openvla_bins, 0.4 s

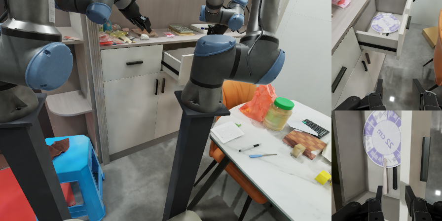R 276 -426 1268, -35 45 82, 42 86 -30, 33. L -96 -390 952, 41 28 86, 74 45 -50, 42. Camera 394, 11 -81 -57

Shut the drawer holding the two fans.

134 182 148 163 117 149 92 128 128 128 128 128 128 122
